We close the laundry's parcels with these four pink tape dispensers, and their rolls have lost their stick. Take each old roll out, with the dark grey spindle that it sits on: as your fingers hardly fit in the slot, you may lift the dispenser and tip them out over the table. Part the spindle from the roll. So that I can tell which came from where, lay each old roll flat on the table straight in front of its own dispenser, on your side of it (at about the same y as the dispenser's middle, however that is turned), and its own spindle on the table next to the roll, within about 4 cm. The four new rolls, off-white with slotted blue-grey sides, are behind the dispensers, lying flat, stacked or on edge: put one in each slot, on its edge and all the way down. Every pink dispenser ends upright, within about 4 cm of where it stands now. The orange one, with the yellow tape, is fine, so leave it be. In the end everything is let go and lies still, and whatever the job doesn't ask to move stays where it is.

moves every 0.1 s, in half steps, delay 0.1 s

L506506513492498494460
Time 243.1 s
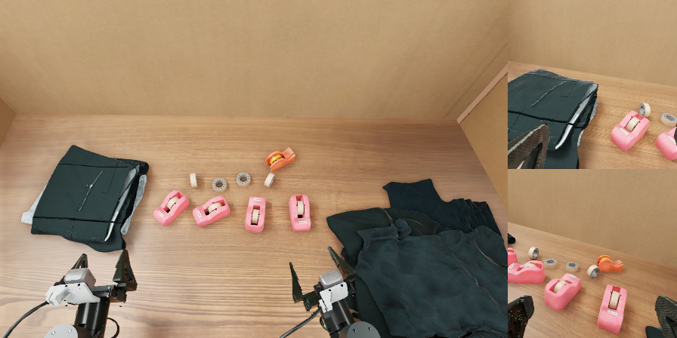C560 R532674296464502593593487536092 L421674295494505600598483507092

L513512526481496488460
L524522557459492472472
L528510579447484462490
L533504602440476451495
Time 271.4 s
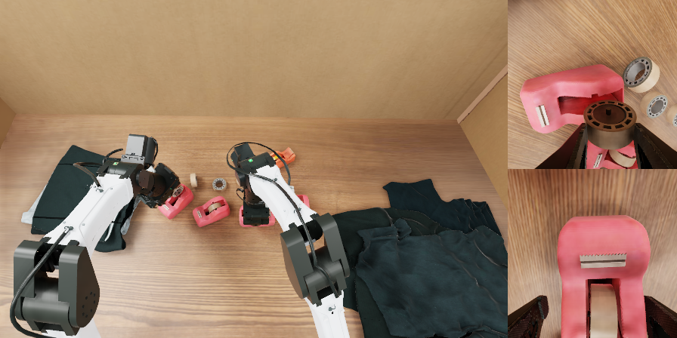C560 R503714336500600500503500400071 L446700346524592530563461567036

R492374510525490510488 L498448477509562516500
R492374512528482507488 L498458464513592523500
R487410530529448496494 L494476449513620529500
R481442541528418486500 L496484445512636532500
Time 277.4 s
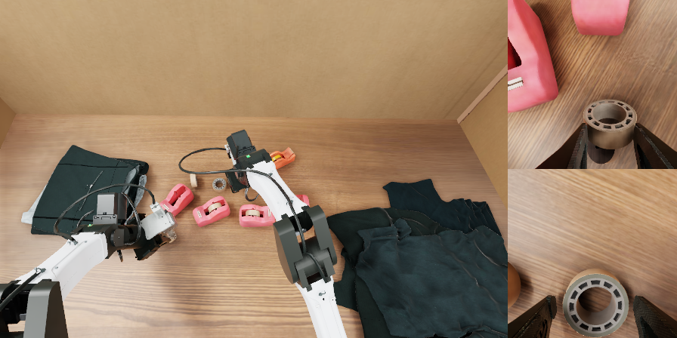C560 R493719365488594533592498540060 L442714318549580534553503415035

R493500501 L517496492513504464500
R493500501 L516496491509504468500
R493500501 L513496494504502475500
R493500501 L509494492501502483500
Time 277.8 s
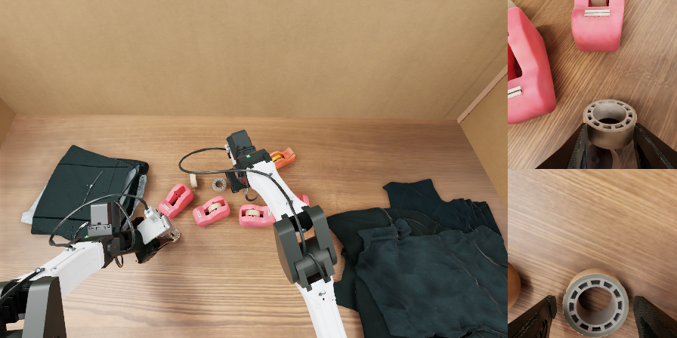C560 R493719365488594533592498540060 L444715318560570539552502415035

R494500500 L506494495499500487500
R496500498 L502494496499500490500
R496500498 L500494497499500490500
L500494497500498492500
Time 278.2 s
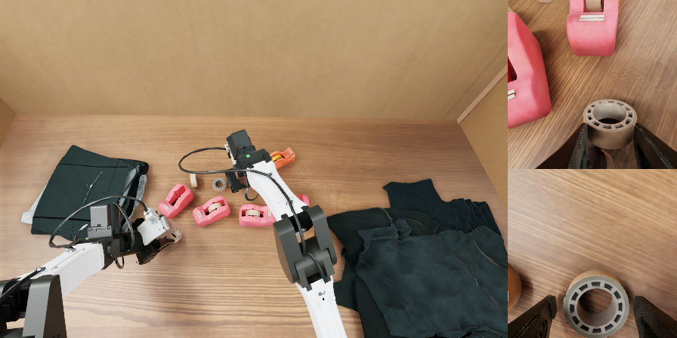C560 R493719365487594533592499539060 L444715317561569538552501415035

L500494497500498492500
R496500498 L500494497499498493500
L499494499499498493500
L499494499499498493500
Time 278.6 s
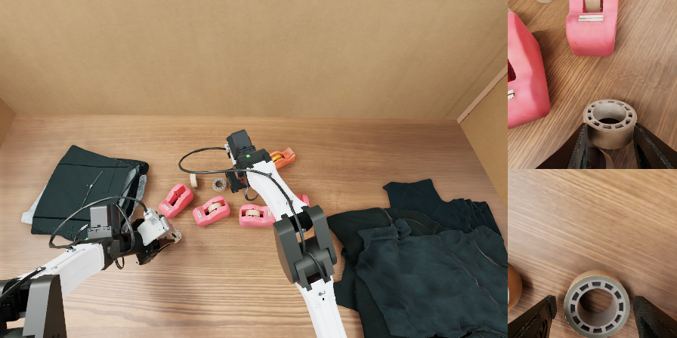C560 R492719365487594533592499539060 L444715317561569538552501415035

L499494499499498493500
L499494499499498493500
L499494499499498493500
L499494499499500493500
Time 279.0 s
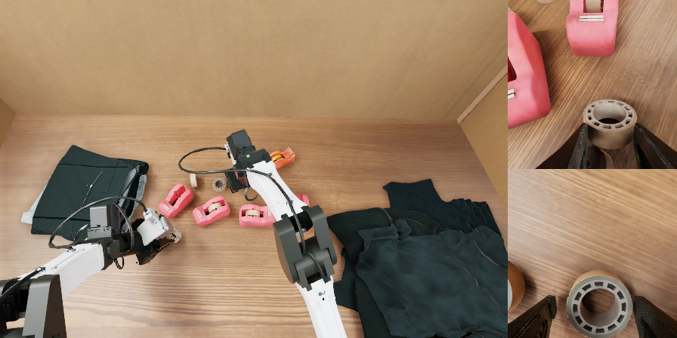C560 R492719365486594532592500539060 L444714317562569539552501415035

L501496499
L501496499
L501498499
hold
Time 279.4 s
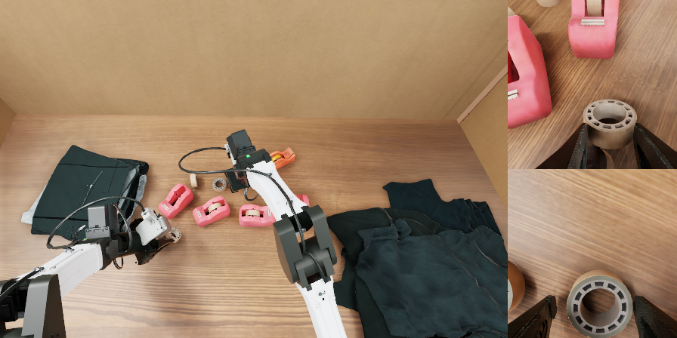C560 R492719365486594532592500539060 L444714317563567539552500415035

hold
L503500500499500499490
L505500503
L508500503
L511500506
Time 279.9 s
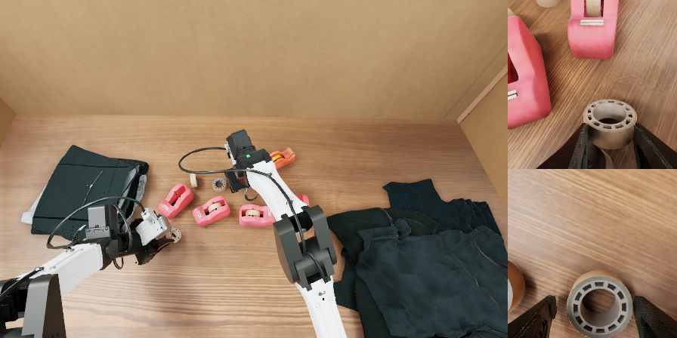C560 R492719365486594532592500539060 L444714317563567539553499415035

L511498506
L507498507
R500502500500498500476 L507496507501500501514
R500502500500498500476 L507496507501500501511
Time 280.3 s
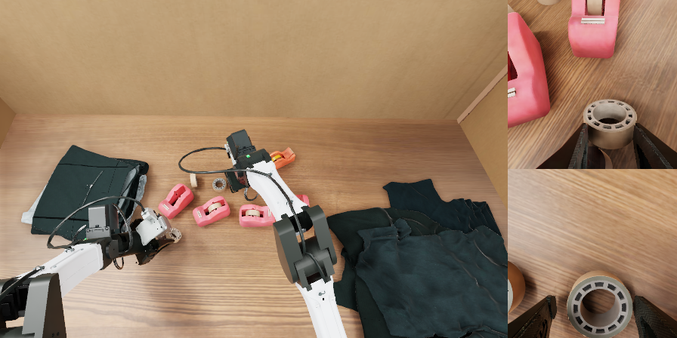C560 R492719365486594533592500539047 L444714317563567538553498415038

R501502499500498500489 L507496507501500501507
R501502499500498500494 L507496507
R503502497500498500494 L507496507
R502502496499498499494 L507496507
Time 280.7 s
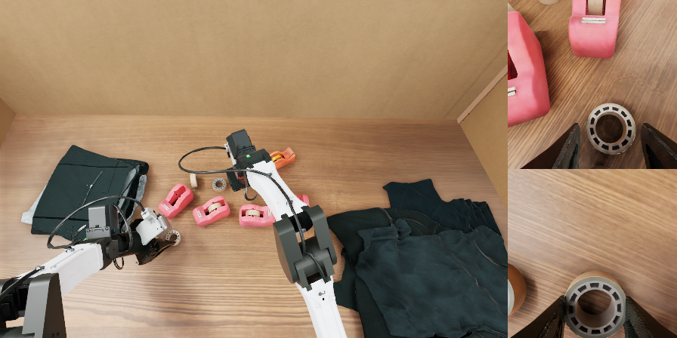C560 R492719366486593534592500539042 L444714317563567538554498416046

R498470504507498502504 L505488506
R495436515512498505500 L503480506
R495402515519498507500 L497458505
R495368515525498510500 L495436507
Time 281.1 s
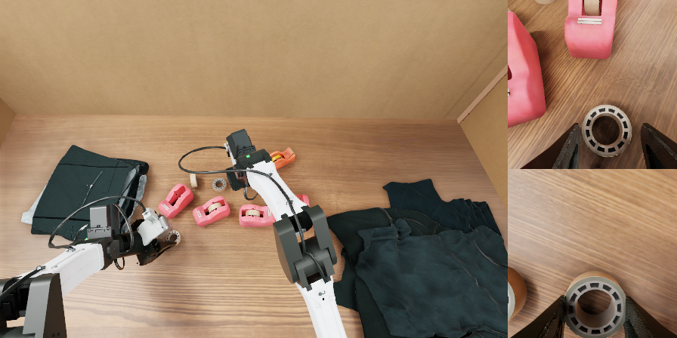C560 R492718366485593535592500539042 L445715315564568535553494416046

R495342510529498511500 L492410518504496502490
R497342503528496513500 L490398522500492500490
R486378470525480515500 L490394519479480495495
R475412442520464520500 L491394516462468491500
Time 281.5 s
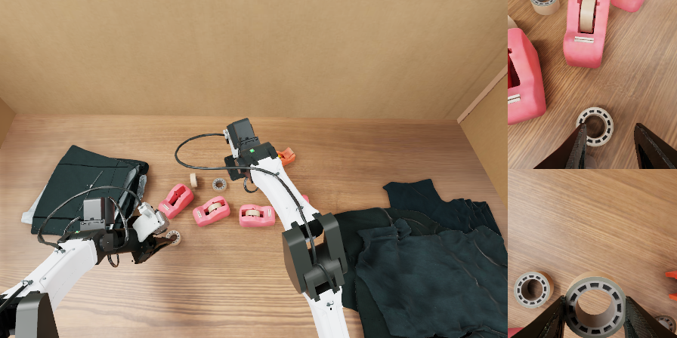C560 R490697368478585548591501541042 L445703314564570530555485418037

R455442396518438526500 L490394519445456487500
R435454370521418532500 L492394518433448485500
R421456346523402538500 L492400518424442485500
R410456336525392542500 L495416515417440483500
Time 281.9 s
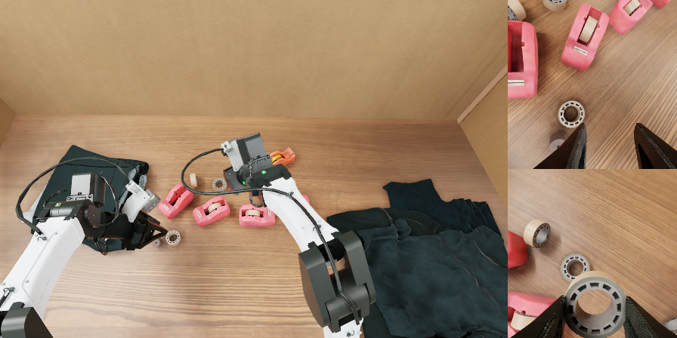C560 R484693352450574545573508567042 L445685315565574518569453444037

R401446333527388545500 L498432513420444483500
R399436333531386550500 L502440514426446483500
R408434349531396547500 L512458513444458486500
R417440362529408544500 L519474512458466489500
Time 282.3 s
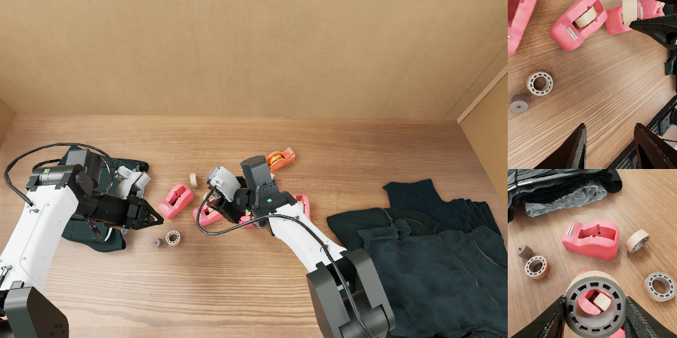C560 R470689330418555518528509596042 L445676315568574503573433488037

R435464397522434534500 L524494508475478493500
R450488424516456524500 L529506506485488495500
R472504450506476513500 L528508502492494497500
R483518467501486504500 L523512498495496497500
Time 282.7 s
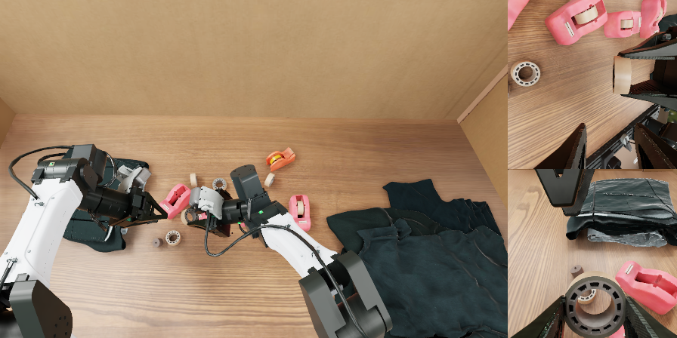C560 R460685319409541501500500600042 L449677317569573502573431501037

R493520477497492500500 L514512495495498497500
R497516481497494500500 L509504495
R498512483497494500500 L506500495
R498512483497494500500 L504500496
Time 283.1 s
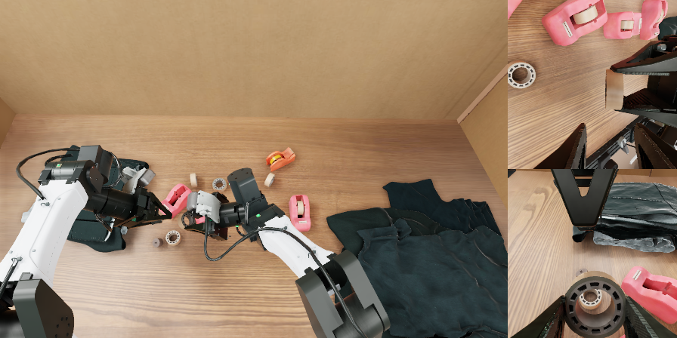C560 R460686318409541500500500600042 L450677316569572502572431503037

R498512486 L504500496
R498510486 L504500496
R498510486 L504500496
R498510486 L504500496
R498510486 L504500496
R498510486 L504502496
R498510486 L503500497
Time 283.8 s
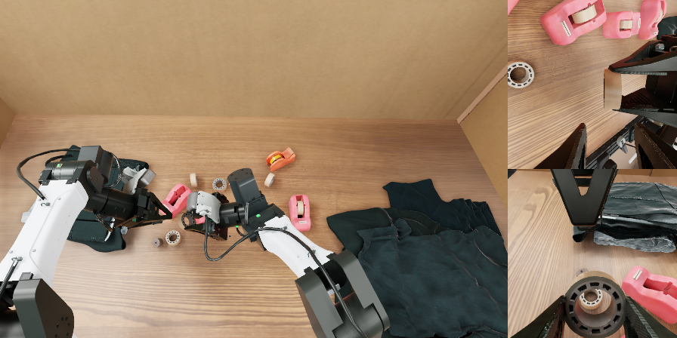C560 R460686318409540499499500600042 L450678316570572501572430503037

R498510486
R498508486
R501508489
R500504494
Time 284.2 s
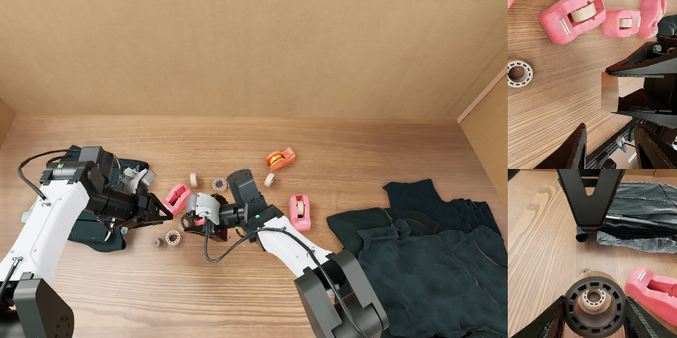C560 R459687317408540497497500600042 L450678316570572501572430503037

R502504496
R502504496
R500504497
R500504497
R500504497
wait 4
L506504500
L511510501
L518520502
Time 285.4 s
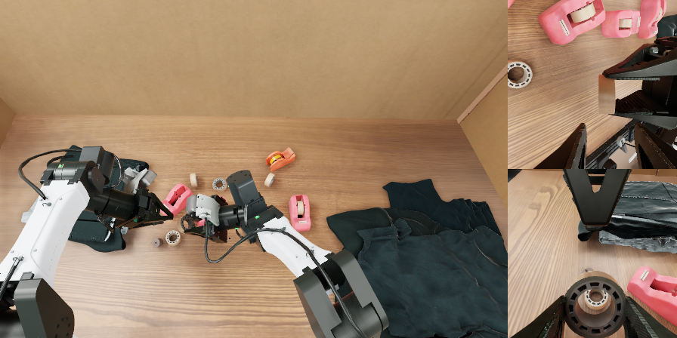C560 R459687316409540497497501600042 L451678316570572501572430502037

L520522498
L520518498
L516514497
L513512499
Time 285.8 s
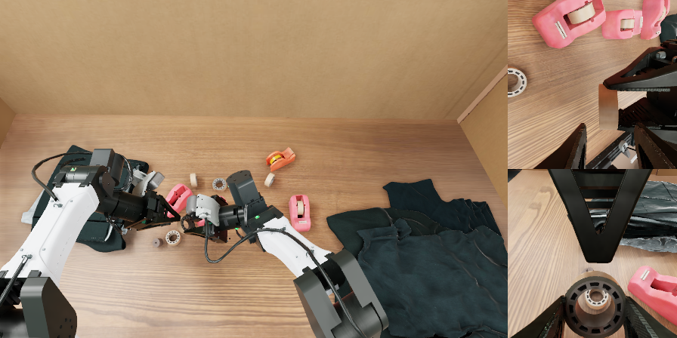C560 R459687316409541497497501600042 L455682317570572501572430502037

L511512498
L509508498
L509506498
L509506498
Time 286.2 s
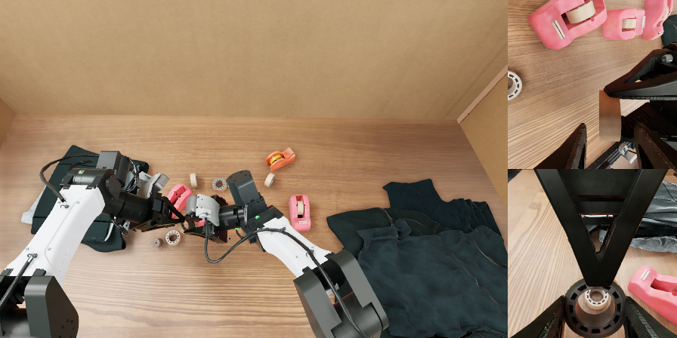C560 R459687316409541497497501600042 L456684317570572501572430502037

L506504497
L503502497
hold
hold
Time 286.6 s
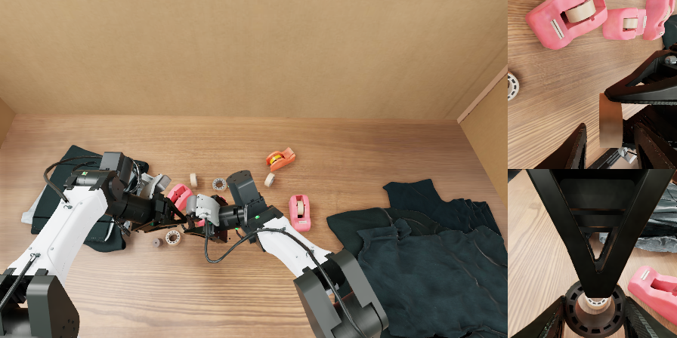C560 R459687316409541497497501600042 L457685317570572501572430503037

hold
hold
L499496499
L500496500
L500496500
